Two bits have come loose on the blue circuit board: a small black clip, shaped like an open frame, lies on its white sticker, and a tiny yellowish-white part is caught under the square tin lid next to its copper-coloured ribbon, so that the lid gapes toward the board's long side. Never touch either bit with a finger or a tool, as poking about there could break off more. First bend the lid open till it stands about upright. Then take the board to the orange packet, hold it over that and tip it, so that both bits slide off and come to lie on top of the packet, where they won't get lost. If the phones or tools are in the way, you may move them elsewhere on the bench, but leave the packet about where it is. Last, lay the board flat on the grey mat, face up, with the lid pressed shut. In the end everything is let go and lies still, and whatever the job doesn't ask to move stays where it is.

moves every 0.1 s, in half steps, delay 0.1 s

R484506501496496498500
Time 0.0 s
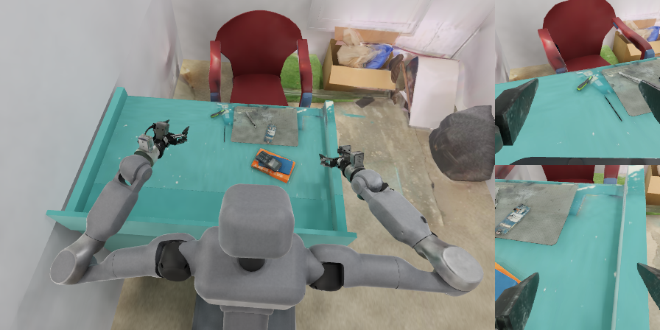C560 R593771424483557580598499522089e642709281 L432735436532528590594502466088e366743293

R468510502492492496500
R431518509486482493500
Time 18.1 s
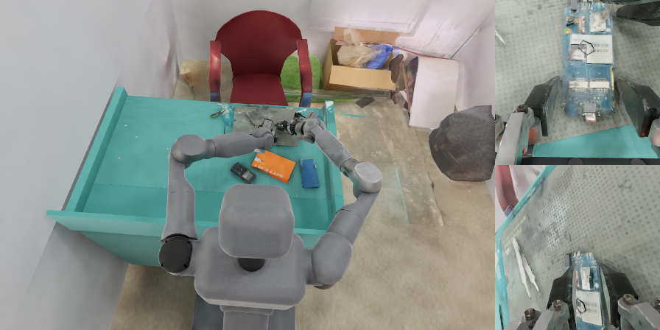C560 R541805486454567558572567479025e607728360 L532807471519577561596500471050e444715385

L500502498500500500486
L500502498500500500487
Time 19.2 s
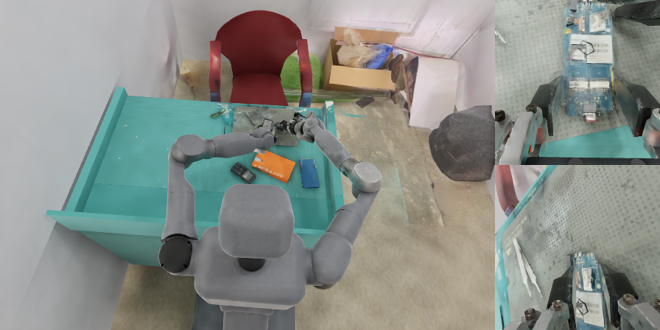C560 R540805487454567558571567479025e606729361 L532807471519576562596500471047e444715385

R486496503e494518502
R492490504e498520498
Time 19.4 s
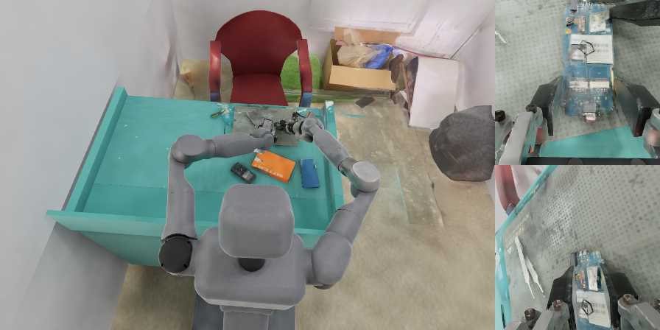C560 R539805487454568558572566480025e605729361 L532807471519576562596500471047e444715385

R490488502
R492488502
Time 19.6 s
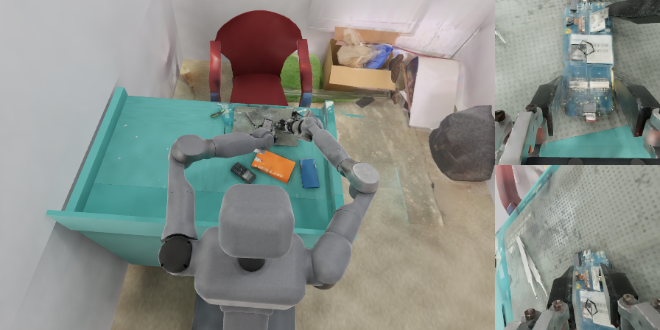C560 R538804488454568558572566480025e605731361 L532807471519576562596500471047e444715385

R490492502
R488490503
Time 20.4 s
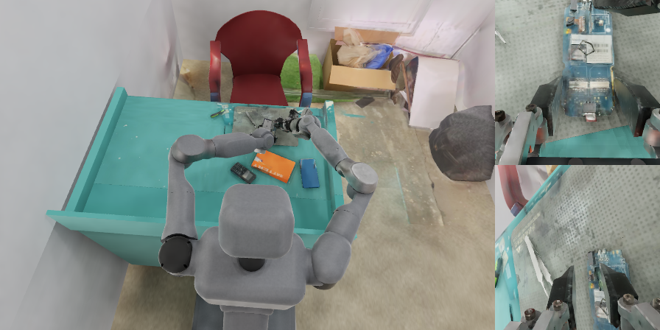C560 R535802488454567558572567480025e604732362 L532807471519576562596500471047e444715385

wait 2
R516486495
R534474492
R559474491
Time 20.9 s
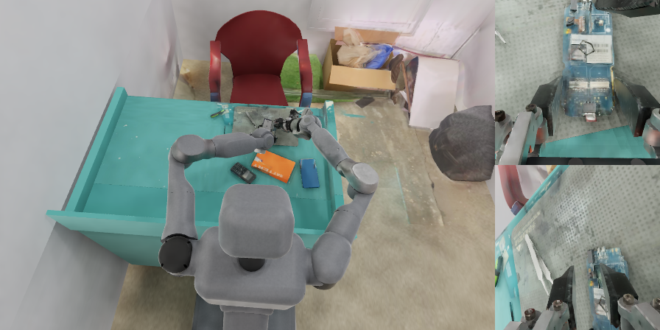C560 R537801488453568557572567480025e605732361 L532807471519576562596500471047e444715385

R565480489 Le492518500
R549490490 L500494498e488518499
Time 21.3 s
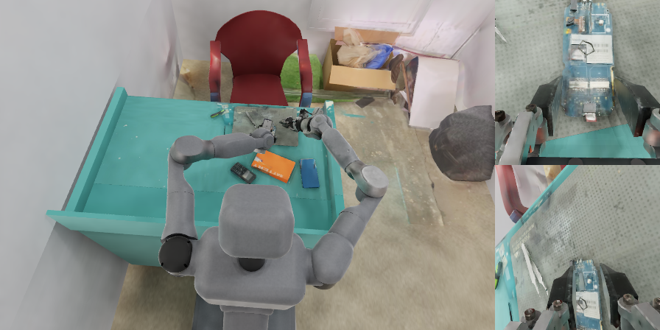C560 R547798486454567558571567479025e610730357 L532807471518577561596500471047e443717385

R504498498 L498458490
R500498500 L499446484502502498490
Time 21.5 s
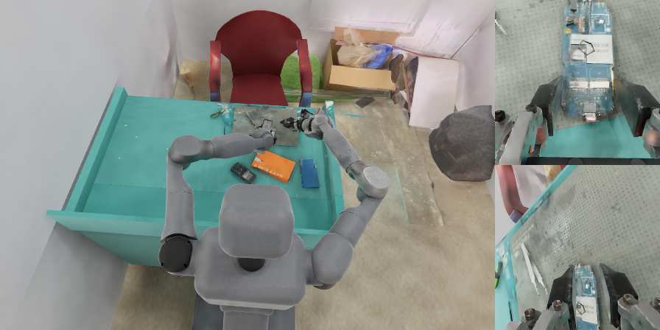C560 R548797486454567558571567479025e611730357 L531806469518577561596500471047e441716384

L497448478502506498490e464490494
L490466449502516500490e438494489
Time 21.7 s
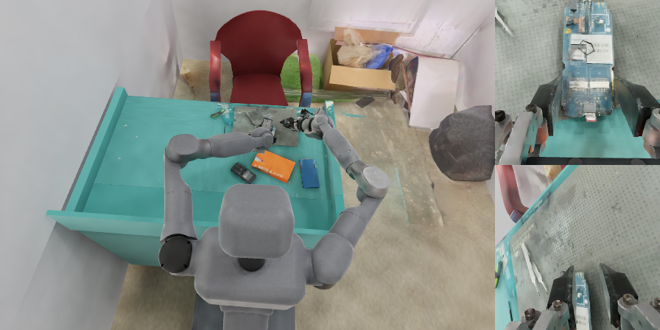C560 R548797486454567558571567479025e611730357 L530802467519577560595500470047e438714384

L488482425502524498490
L487494407502528498490
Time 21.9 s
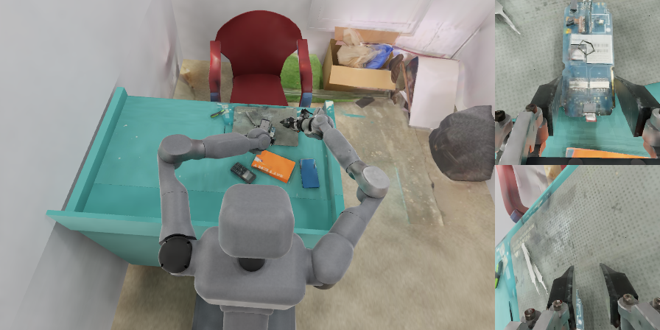C560 R548797486454567558571567479025e611730357 L529800461522577559593500464047e432714383

L485492407502528498490
L485492407502528500490
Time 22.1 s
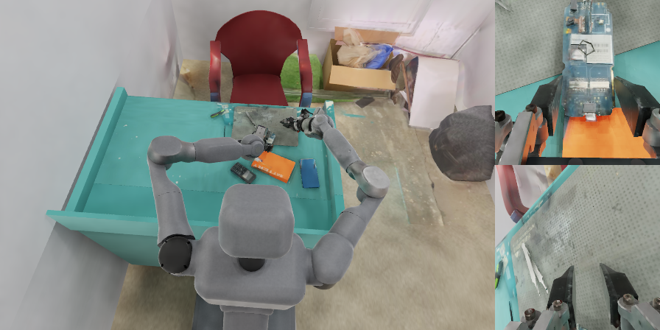C560 R548797486454567558572567480025e611730357 L527801452528577557590500456047e424713381

L482490409502528500490
L486490419502524498490
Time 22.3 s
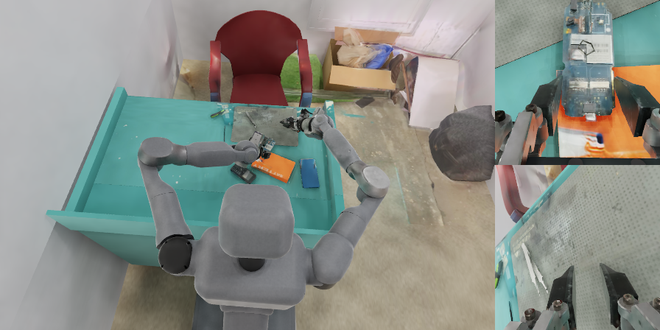C560 R548797486454567558572567480025e611730357 L525801442534577554585500447047e417711378

L487492431502522498490
L491492447502518500490
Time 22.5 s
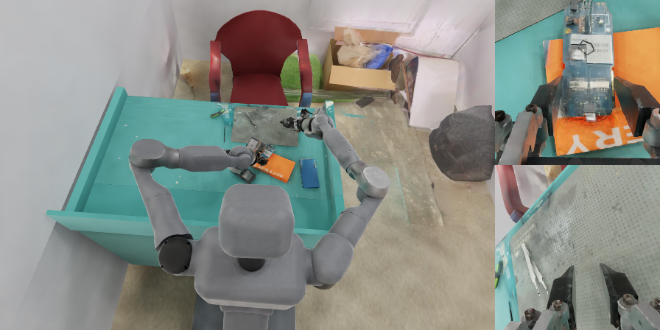C560 R548797486454567558572567480025e611730357 L523801434538577550580499440047e412710375

L492490462504514500490
L497488480504508498490
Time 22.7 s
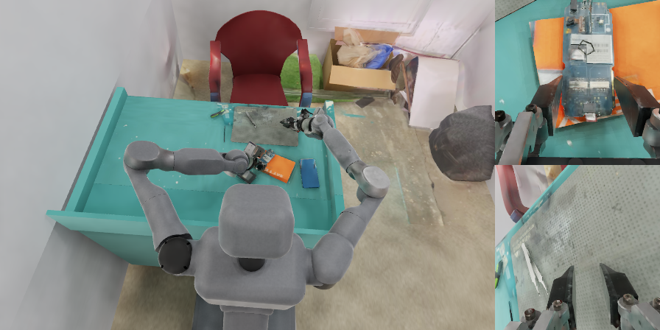C560 R548797486454567558572567480025e611730357 L522802428541578548577499436047e408710374

L498488490502504498490
L500486502e498486498
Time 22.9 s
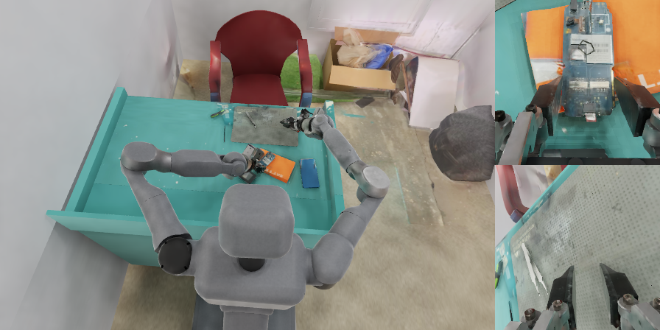C560 R548797486454567558572567480025e611730357 L521802425542578547575499434047e407709373

L502486508e502486500
L502488510
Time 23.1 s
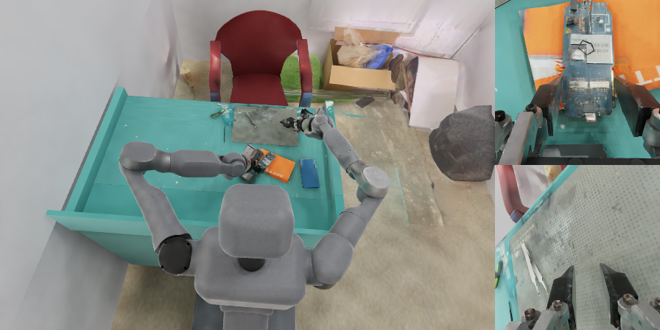C560 R548797486454567558572567480025e611730357 L521802425543578546575499433047e406709372

L506488508
L505488510
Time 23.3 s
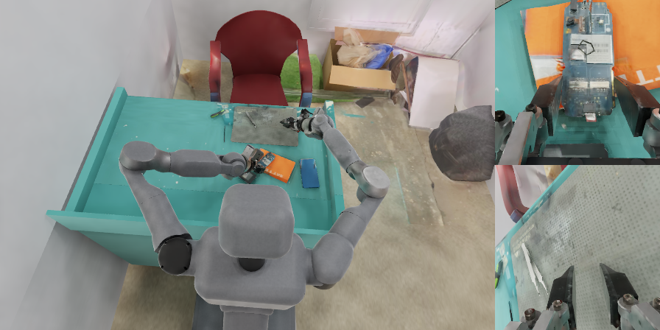C560 R548797486454567558572567480025e611730357 L521802425543578547575499433047e406708372

L504488510
L504488510
L502492508
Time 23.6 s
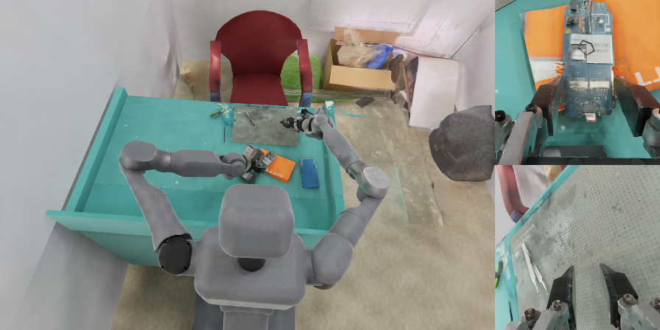C560 R548797486454567558572567480025e611730357 L521801425543577547574499433047e406708372

L500496506
hold
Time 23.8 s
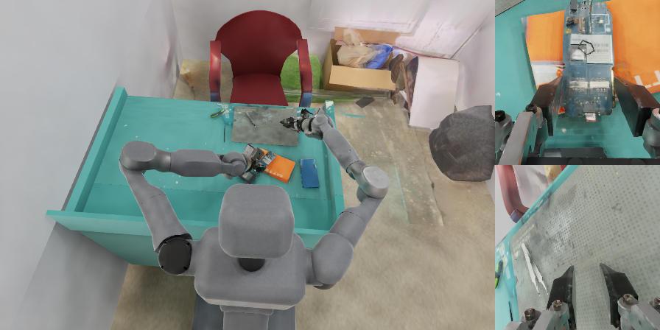C560 R548797486454567558572567480025e611730357 L521800425543577547574499433047e406708372

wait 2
L500502502508500508490
L502504502513500517490
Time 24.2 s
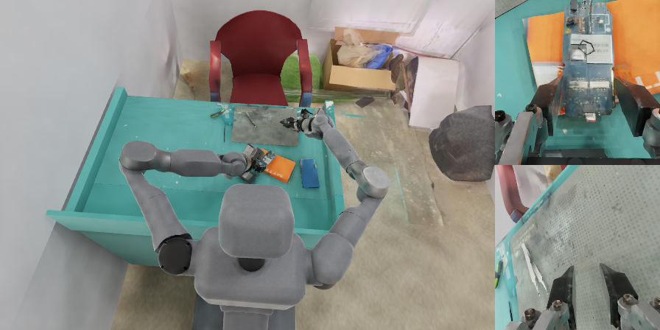C560 R548797486454567558572567480025e611730357 L521800426542577549575501434047e407708373

L508508490515504519490
L506508490515502519490
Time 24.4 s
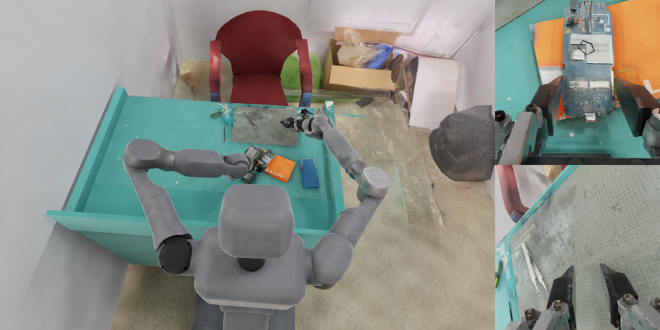C560 R548797486454567558572567480025e611730357 L521800427537576553575509434047e411707374

L502506490515502519490
L506500490517502521490
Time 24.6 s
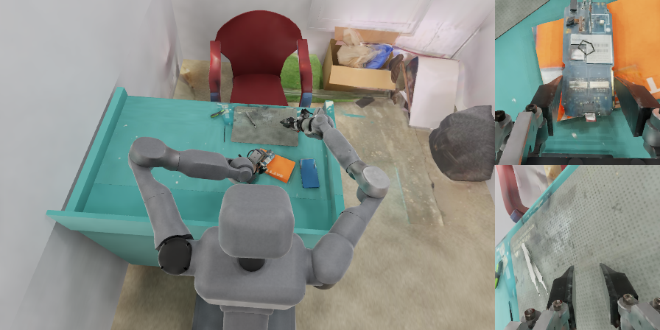C560 R548797486454567558572567480025e611730357 L521801427532575558574518435047e415706376

L502498492519502523490
L507498488517502523490
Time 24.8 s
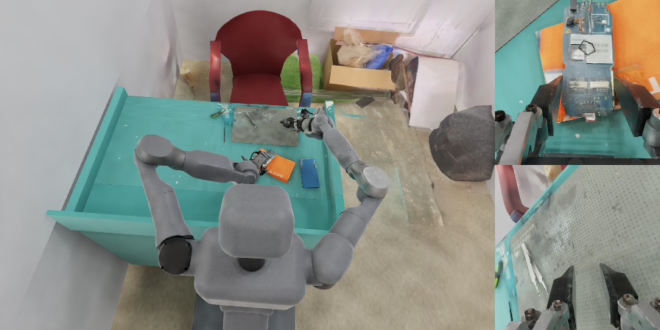C560 R548797486454567558572567480025e611730357 L521800427526573563572528437047e420705378

L502500490517502523490
L504500490517502523490
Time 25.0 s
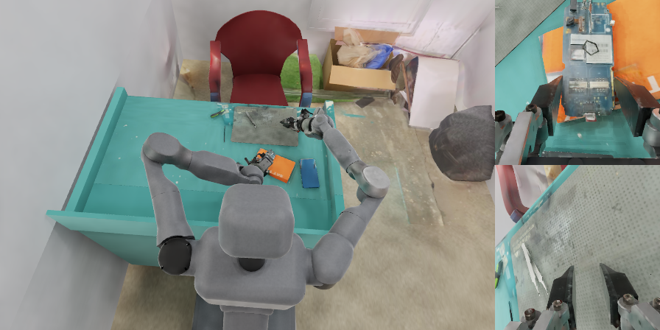C560 R548797486454567558572567480025e611730357 L522799427521571568569538439047e426704380

L498500494517502521490
L496500498515502521490
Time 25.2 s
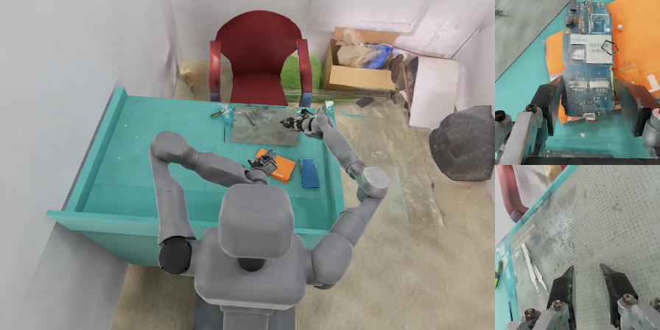C560 R548797486454567558572567480025e611730357 L522799426516567572566547442047e432704381

L490500504511500517490
L490500505507500510490
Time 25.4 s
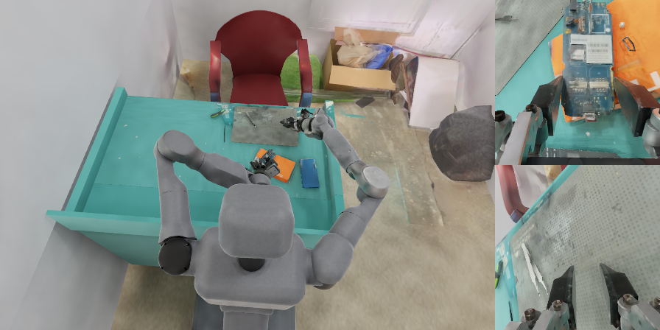C560 R548797486454567558572567480025e611730357 L522798426512564576562554444047e436703382

L486500509508500508490
L488500507506500508490
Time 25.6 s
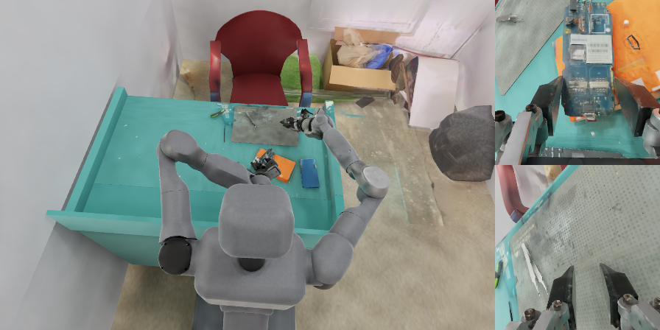C560 R548797486454567558572567480025e611730357 L521798427510563577561558446047e438703382

L494502504
L496502502
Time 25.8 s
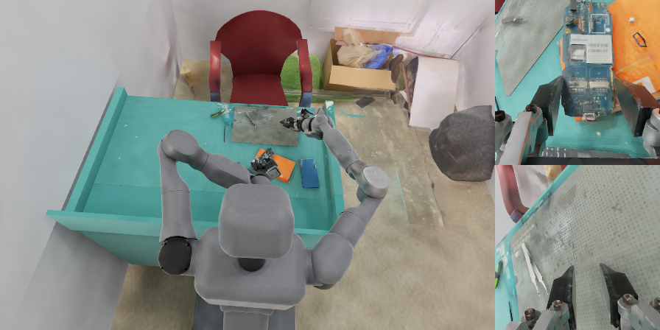C560 R548797486454567558572567480025e611730357 L520798428508561579560560447047e439703382

L498504500
L498504498
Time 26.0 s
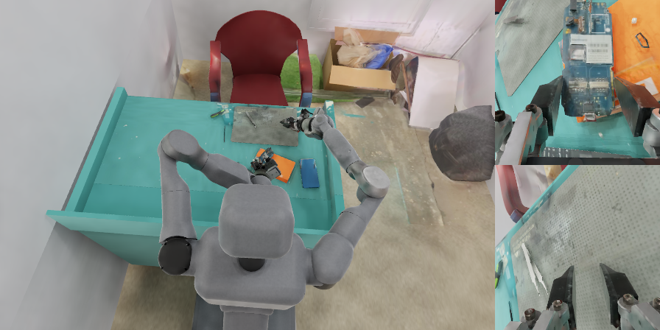C560 R548797486454567558572567480025e611730357 L520798428508561579560560447047e439703382

L498504498
L498504498
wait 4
L498490502496498494490
L496482504495494490490
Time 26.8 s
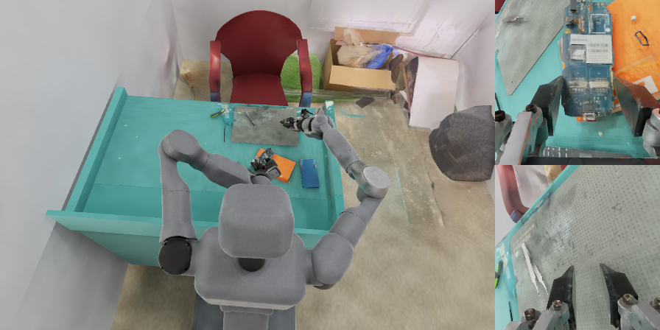C560 R548797486454567558572567480025e611730357 L519798428508562578560560446047e438703382

L499472520493488484490
L509474530489486477490
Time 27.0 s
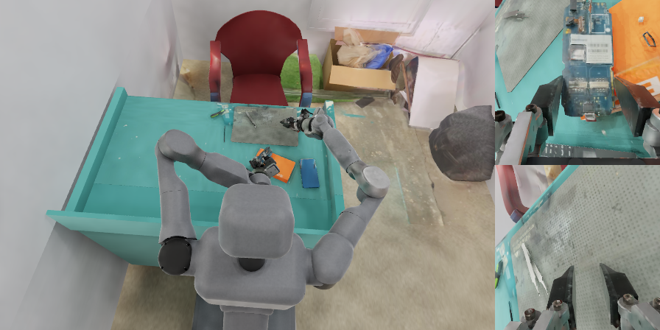C560 R548797486454567558572567480025e611730357 L519797428508564577563556447047e436702382

L515484561487482473490
L520496581485480471490
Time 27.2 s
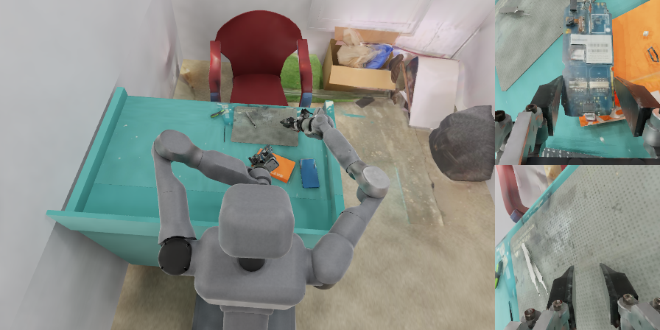C560 R548797486454567558572567480025e611730357 L520795432510567574570548447047e433702381

L522506589485480471490
L520506589487480471490
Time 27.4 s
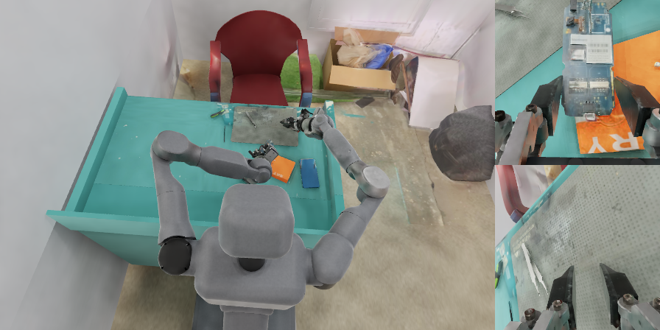C560 R548797486454567558572567480025e611730357 L522796439512570571578538450047e432704382

L522508587487478473490
L522508587485478473490
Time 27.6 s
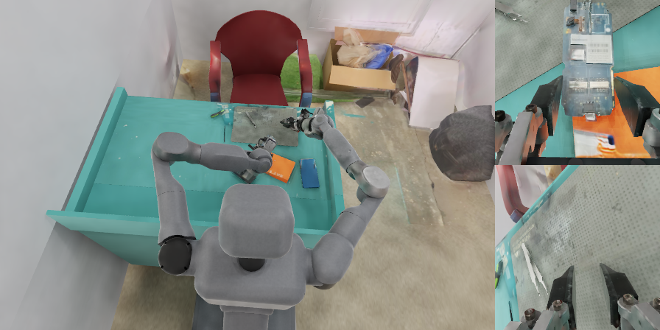C560 R548797486454567558572567480025e611730357 L525797447514572568584528453047e432707382

L524506589485480471490
L520506591485480473490
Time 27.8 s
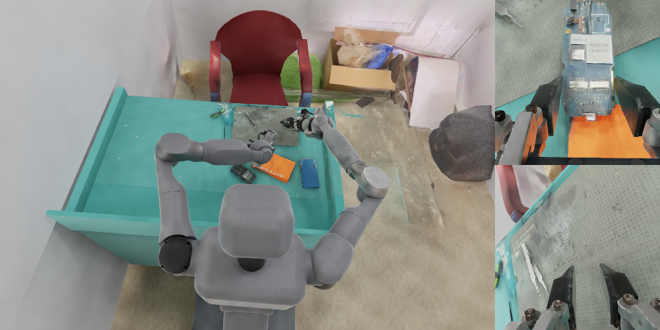C560 R548797486454567558572567480025e611730357 L528798455517574565589517458047e433711383

L516514579489482479490
L515520567491486482490
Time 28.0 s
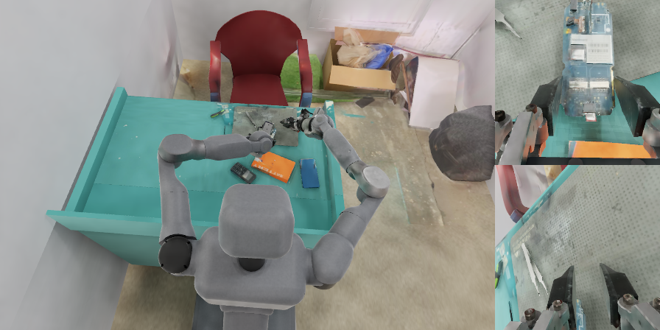C560 R548797486454567558572567480025e611730357 L530799464519576562593507463047e436714383

R490502504 L510536547495492490490e522542505
R478504505498502500500 L502542536498496496490
